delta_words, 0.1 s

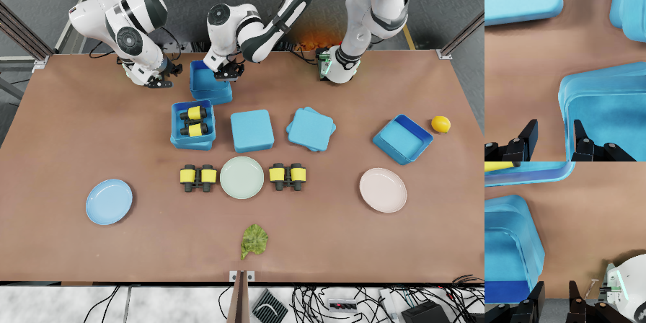R -321 731 673, -4 88 47, -100 -1 -7, 30. L -67 780 686, 1 98 18, -100 1 -3, 42. Camera 936, -1 94 33, 100 1 0

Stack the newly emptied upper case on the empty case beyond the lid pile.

R open 1 L left 12 down 17 away 6 tipaway 2 ccw 2 tipleft 1 close 1
